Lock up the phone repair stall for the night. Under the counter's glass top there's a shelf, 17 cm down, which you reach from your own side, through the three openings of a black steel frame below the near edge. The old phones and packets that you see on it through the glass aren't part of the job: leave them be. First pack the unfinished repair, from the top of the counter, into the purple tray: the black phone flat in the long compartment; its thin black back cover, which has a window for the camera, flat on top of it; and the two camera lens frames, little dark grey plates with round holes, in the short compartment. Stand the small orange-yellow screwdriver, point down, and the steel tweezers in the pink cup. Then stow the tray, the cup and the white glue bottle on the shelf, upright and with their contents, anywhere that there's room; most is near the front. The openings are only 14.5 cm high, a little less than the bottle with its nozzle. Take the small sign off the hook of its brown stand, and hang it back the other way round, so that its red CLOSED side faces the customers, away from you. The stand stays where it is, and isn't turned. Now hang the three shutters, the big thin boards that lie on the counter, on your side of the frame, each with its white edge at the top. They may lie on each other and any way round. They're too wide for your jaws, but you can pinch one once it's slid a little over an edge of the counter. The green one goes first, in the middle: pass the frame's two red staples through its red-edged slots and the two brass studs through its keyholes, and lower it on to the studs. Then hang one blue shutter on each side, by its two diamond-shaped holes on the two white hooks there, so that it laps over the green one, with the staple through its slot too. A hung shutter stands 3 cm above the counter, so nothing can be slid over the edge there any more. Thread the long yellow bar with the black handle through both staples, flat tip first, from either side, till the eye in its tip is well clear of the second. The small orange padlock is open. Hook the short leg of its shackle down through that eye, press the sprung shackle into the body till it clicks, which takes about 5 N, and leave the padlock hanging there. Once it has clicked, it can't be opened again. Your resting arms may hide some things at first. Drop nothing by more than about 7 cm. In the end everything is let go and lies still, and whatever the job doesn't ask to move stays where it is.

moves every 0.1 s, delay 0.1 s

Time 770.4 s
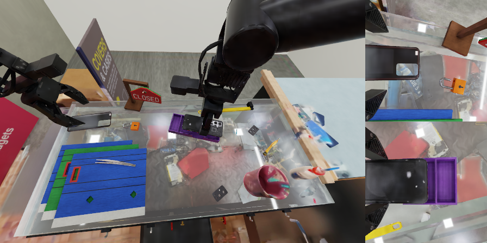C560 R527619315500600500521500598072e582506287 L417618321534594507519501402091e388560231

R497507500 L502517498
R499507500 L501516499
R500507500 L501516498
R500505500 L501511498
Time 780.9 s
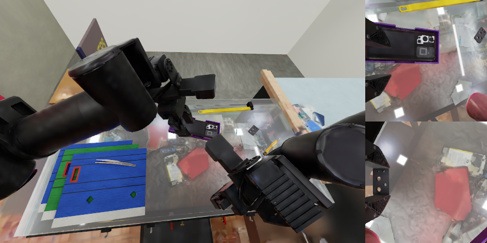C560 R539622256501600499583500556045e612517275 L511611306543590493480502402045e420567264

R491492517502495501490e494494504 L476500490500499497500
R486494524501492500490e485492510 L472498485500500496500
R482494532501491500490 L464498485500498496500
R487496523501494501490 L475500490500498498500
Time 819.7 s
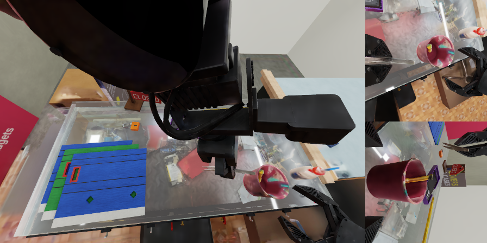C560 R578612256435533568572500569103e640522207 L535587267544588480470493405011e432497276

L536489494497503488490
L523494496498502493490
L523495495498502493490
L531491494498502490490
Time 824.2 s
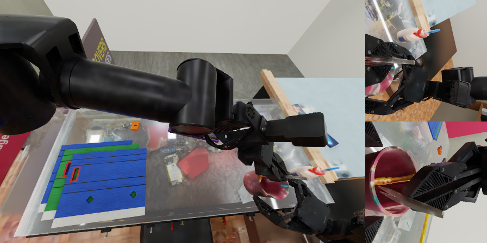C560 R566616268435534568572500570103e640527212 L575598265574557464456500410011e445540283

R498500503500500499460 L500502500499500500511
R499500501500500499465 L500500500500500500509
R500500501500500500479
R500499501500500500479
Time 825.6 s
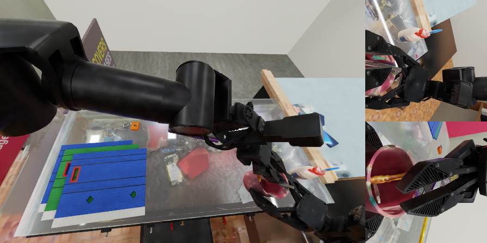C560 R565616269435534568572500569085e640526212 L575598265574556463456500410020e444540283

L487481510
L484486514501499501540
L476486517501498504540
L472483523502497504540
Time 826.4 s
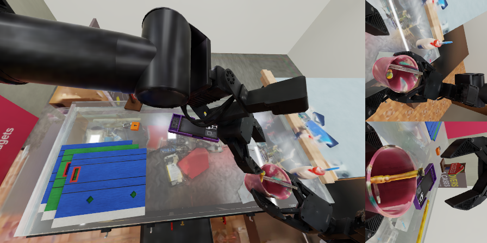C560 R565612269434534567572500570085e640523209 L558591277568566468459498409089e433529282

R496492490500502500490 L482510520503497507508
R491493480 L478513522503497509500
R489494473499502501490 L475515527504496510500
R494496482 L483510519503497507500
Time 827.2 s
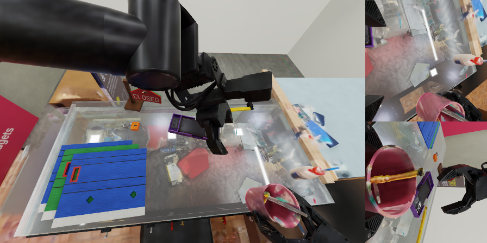C560 R559608254438534571575499566085e639520205 L542601293554581479467497406104e431522281

R490503478499502500490 L482510518503497507500
R489504472500503500490 L479513521503497509500
R486504466499503501490e503528528 L475515525503497510500
R490504477e502522524 L484509517503498506500e502501501
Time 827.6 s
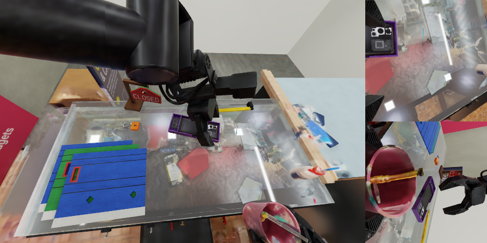C560 R555609244442534574578498562085e640526209 L533606301545588484471497404104e432520281

R490505474498501501490 L483510518503497507500e502502501
R492507470499504500490 L479513520502497508500
R488509463499503501490 L476515524503497510500
R489506472 L483511517503498507500
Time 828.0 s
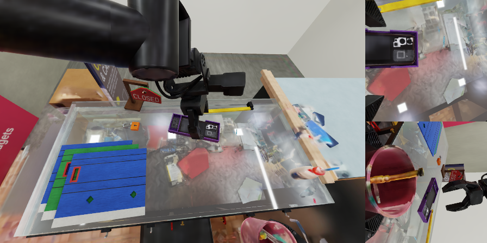C560 R553611235447533578582497557085e639540221 L525611309536593489475498403104e433519282

R490512473498501502490e488537503 L487508514502498505500
R494519473499505501490e487538485 L484509515502498506500
R492521467499506501490 L482510517503497507500
R492527475499506500490 L490506510502499504500
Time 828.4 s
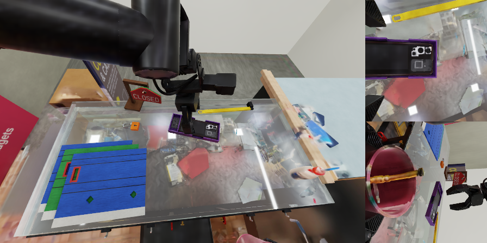C560 R550616225450533580584499554085e633557224 L518615315528596493478499402104e435519282

R492533484498505500490 L497502504
R491534491499505501490 Le499507501
R487532496500504500490 Le499507501
R483531500500503500490
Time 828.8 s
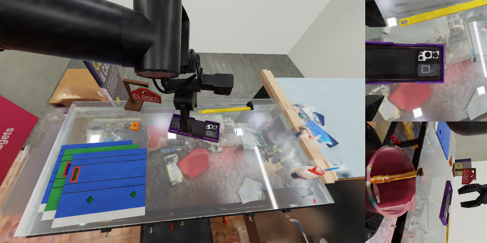C560 R546629220455534583588500548085e627568214 L517616317525597495479500402104e435519282

R481530503500502501490e482521482
R479529505e483517479
R482526504500502499490
R483520504
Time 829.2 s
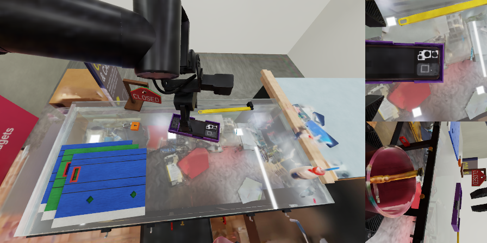C560 R539642221457534584589500545085e621576208 L517616316525597494479500402104e435520282

R485516503
R491510502e494502484
R492508502500501501490e496500480 Le499506500
R496509500 Le499507500
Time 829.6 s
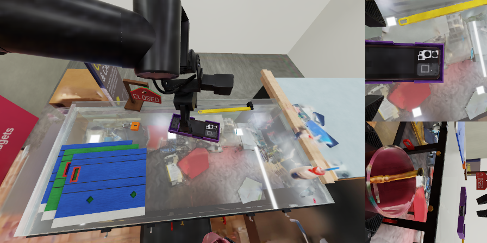C560 R533647223457534584589500545085e616580204 L517616317525597495479500402104e435520282

R493508500 L501501499
R493506501 L501500499
R494505501e496500488
R494504502e497499486
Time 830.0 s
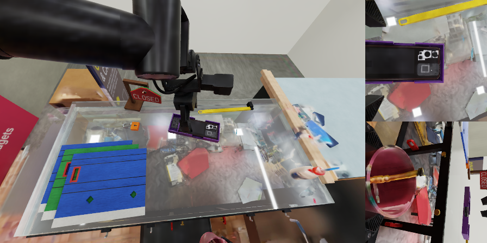C560 R531650223458534584590500544085e614581201 L517616317525597495479500402104e435522282

R497505501
R495505500
R496503500
R498500500e499499493
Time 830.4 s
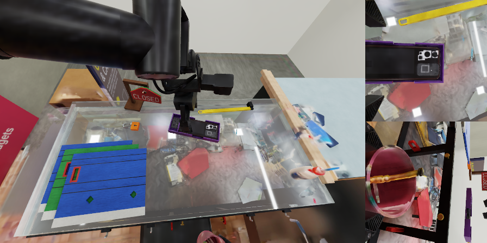C560 R529652223459534584590500544085e612581198 L517616317525597495479500402104e434522282

Re500498494 Le500505500
Le500505500
hold
hold
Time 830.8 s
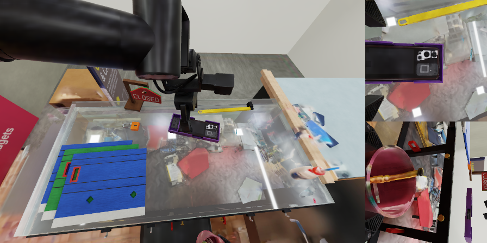C560 R529652223459534584590500544085e612581196 L517616316525597495479500402104e434523282

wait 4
R496502511500502500490 L499509500
R492504521500503500490 L498518499
R487504530501504500490 L497523498
R487504532501504500490 L498523498
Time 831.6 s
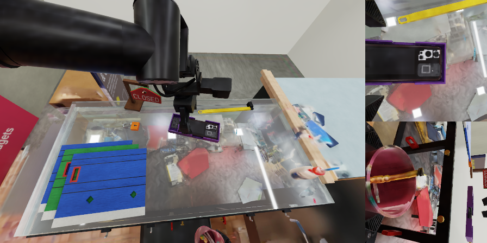C560 R527654228461535585591500541085e611582197 L517620316525597495479500402104e434525282

R487502534501504500490e495505501 L499521499
R489500534500504500490e496503500 L500520498
R491500533500504501490 L501512498
R491499533500504501490 L501505498
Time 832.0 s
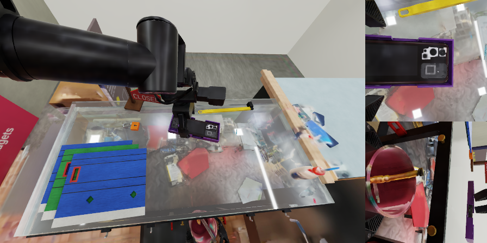C560 R523655241466535587593500537085e609584198 L516627316525597495479500402104e435529282

R491499535501504500490 L501501500500500500490
R490498533501504500490 L501501500500500500490e500506500
R493499521 L501500500500500500481e499507499
R493498518500502501490 L501500499499500500481
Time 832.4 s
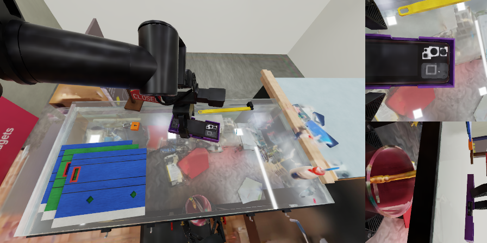C560 R520655253471534589595499531085e607587201 L516628316525597495479500402095e435531282

R494500518 L500500499500500500481
R493498520501502501490 L500500501500500500482
R496499515 L500500500500500500485
R496502511 L500500500500500500490
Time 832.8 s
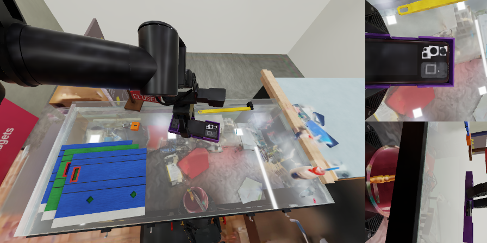C560 R518655259473534590596500529085e605588203 L516628316525597494479500402084e435531282

R497505510500501499490 L500500500500500500490
R497505509 L500500500500500500490
R497503507
R498505505e495502496
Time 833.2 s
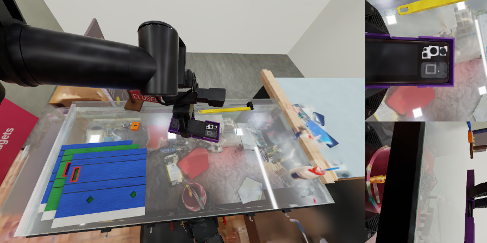C560 R518656262474534590596500528085e604589203 L516628316525597494479500402084e435532282

R499506503e494502495
R500507501 Le498506499
R499504500500501501514 Le498506499
R498501500500501501508
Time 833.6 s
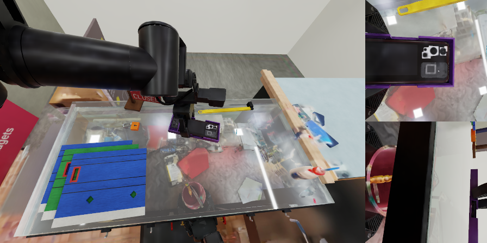C560 R517659263474534590596499528086e602590202 L516628316525597494479500402084e434532282

R499500500500500500506
hold
hold
hold
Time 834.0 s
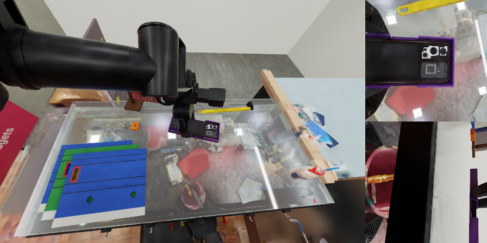C560 R517659263474534591596500527093e602590202 L516628316525597494479500402084e434533282

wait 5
R503498488 L499492497500497501490
R507496475 L498484495500495501490
R509496464499499500500 L497480492500491502490
R510496462499498500500 L495480490501487504490
R507498474 L499487492501492503490
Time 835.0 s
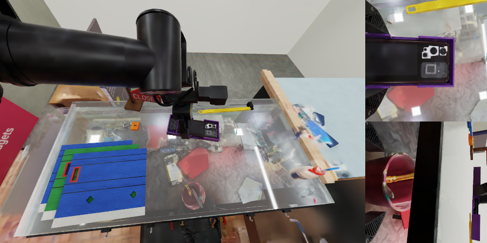C560 R520657254473533591596499528093e604588199 L514623313521598496490498400084e434532282

R507499473499496500500 L502488493500494502490
R508496469499493500500 L499487491499491504490
R511497461499492500500 L500483490500491504490
R506497474499495500500e508491491 L503488494500495502490
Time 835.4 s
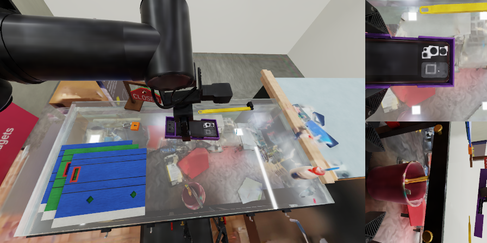C560 R523654241466533588593500537093e608584196 L511618309515599499505498400084e436532282

R508498475499496500487e508490491 L502492495500495501490e506494502
R511494471500494500487 L498493495501491502490e507496502
R514495463499493500490 L496490497502490503490
R509498474499496500500 L500492498500494501490
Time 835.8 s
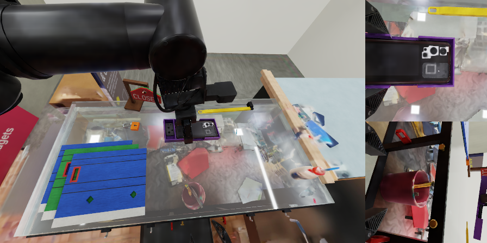C560 R526653232460533585590500543082e611581194 L510616307512599501514499401084e437532283

R516493484500501500500 L503505499500494497490
R526485489501506501500 L499515503502492495490e484505496
R531483487501507502500 L496521501501491493490e476503494
R518490492501504502500 L492511505502495497490
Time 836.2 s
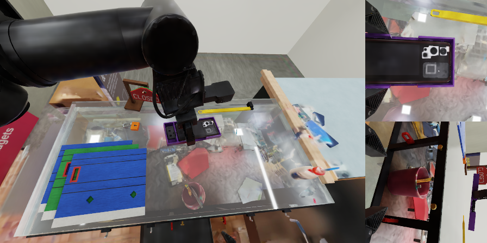C560 R534648225462531587592500540080e615577192 L511619306517599503524499403084e435536282

R519490498501504500500e507488490 L494509505501497497490
R526483504501506500500e511482489 L499512504501497495490
R532480502500507500500 L497517504502496494490e482500494
R522487501500505501500 L498512502501497496490e487494497
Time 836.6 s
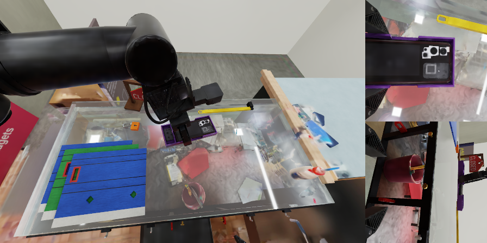C560 R543642225468529590594500534080e618572189 L510624308523597507529500404084e429538280

R521487503501504501500 L494504502
R526483507502506500500e510482494 L499498504
R531480508501506500500e512477493 L501498502
R521487503500504500500 L501498502
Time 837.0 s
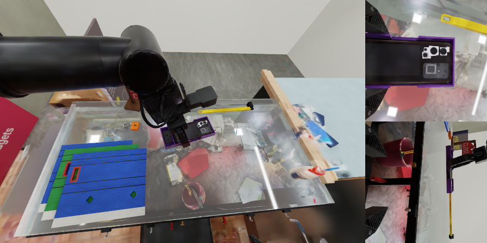C560 R553636228474527593596500527080e622566189 L509626308524597507531499405084e426537279

R522488505500504500500 L501498502
R526484509501506501500 L501498502e500491501
R531481510501506500500e510479497 L501498502e501491501
R519487506501504500500e505482491 L500497503
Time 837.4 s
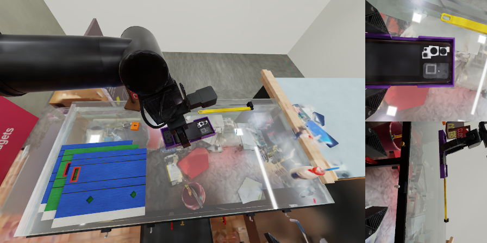C560 R563630231480526595598500520080e626560190 L509626308524597507531499405084e426536279

R522488506500504500500 L502497502
R526485510501505500500 L502498501
R531483513501506500500e509481503 L502498501
R519489508501504500500e504485494 L502498501
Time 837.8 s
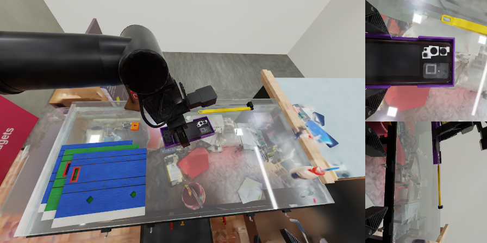C560 R573624235487524596599500514080e630553190 L508626308524597507531499405084e426535279

R521490508501504500500 L502498502
R527488512501505500500 L502498502
R531486516501506500500 L501499501
R520490511501504500500e503486497
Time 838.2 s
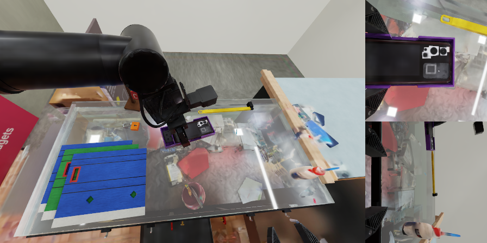C560 R583619240493523597600500507080e632548191 L509626308524597507531499405084e426535279

R519492512501503500500e501487493
R528491514501506500500
R530490518501506500500
R519493512501503500500 Le501494501
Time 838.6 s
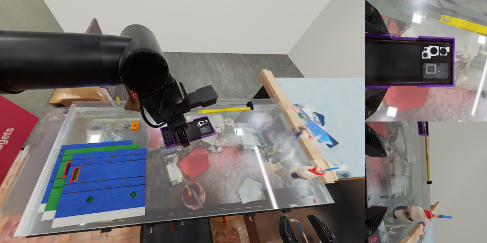C560 R592615246499521598600500501080e634543192 L509626308524597507531500405084e426535280

R518495515501503500500e501492497 Le501494501
R523497518501504500500e500492494
R526496517501505500500
R520497514501504500500
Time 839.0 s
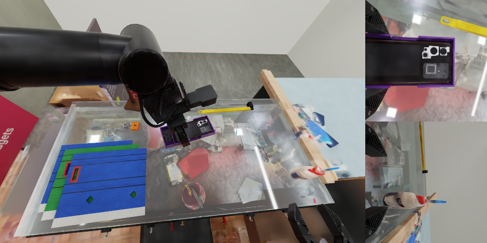C560 R600613253504519598600500496080e635541193 L509626309524597508531500405084e426533280

R511498509e498497493
R509500507e496497488
R512500506500503500500
R511500507
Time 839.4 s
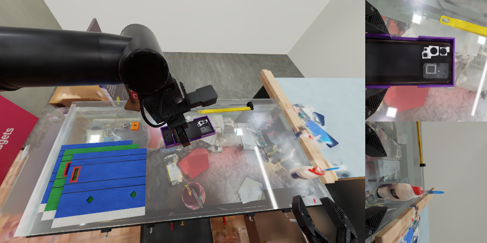C560 R605613257507519598600500493080e635539193 L509626308524597508531500405084e426533280

R508500506501502500500
R507500506e497500491
R506500506e497499490
R508500503500502500500
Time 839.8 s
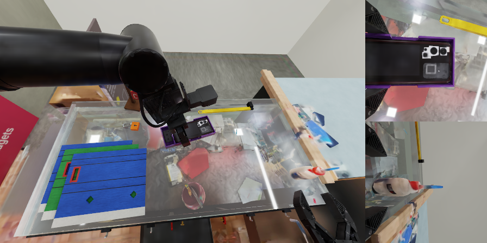C560 R608613260508518598600500492080e635539192 L509626308524597508531500405084e426533280

R507500504
R505500503501501500500
R503499502
hold
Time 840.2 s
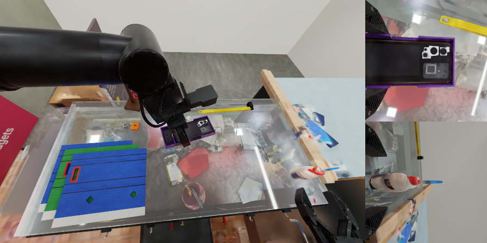C560 R610613261510517598600500490080e635539191 L509626308524597508531500405084e426533280

hold
hold
R501502509 L500504500
R502505518 L500509500
R501505522 L500508500
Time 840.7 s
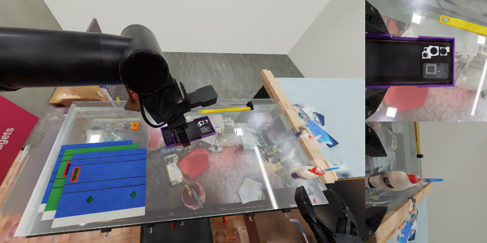C560 R611614263511517598599500489080e635540192 L509626308525597508531500405084e427534280

R500504518 L499504500
R500504515
R500503510
R500503508 L499501501500500500520
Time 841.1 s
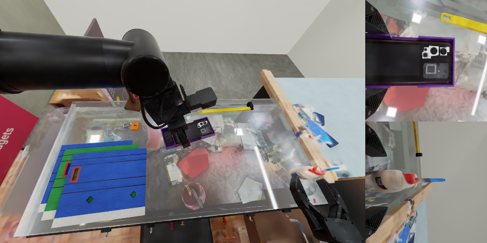C560 R611615270510517598599500490080e636542196 L509628308524597507531500405084e427534280

R500503507 L499501501500500500520
R500503507 L499501501500500500517
R500503507 L498501501500500500508
R501503507 L498501500
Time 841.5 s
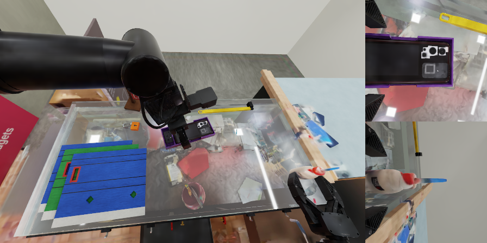C560 R611616273510517598599500490080e636543198 L510628308525597507530499405102e427534280

R501502507 L498501500
R500502504 L498501500
R499501501499500500460 L498501500
R500501499499501500460 L498501500
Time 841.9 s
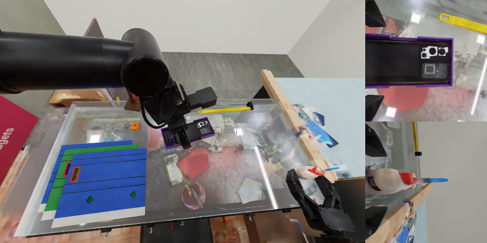C560 R611616275510517598599500490077e636543198 L510627309525597507530499405104e427534280

R500501499499501500460e499499496 L498501500
R501501500500500500470 L498501500
R501501500500500500482 L498501500
R501500500500500500491
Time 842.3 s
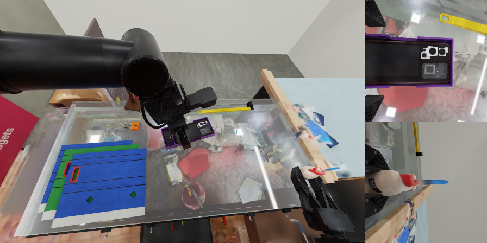C560 R611616275510517598599500490033e636543198 L509628309525597507530499405104e427534280

R501500500500501500493
R501500500500501500493
R501500500500500500493
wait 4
R499488498 L500484500
R499476497 L500468500
R493478485496497500490 L499468503504500493500
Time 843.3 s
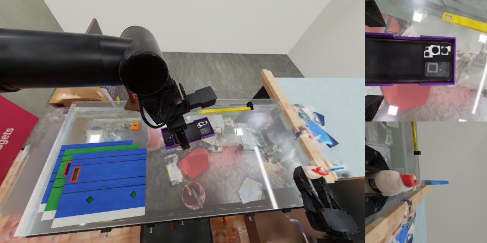C560 R612613275511517598599500489032e637540199 L508625307524597506531498405104e425534279

R488487471493496500490 L495479502506500486500
R489495471493497500490e499478484 L490491498504499488500
R492500470493497500490e496480471 L491496497503499489500
R494500465493497499490 L495496497503500488500
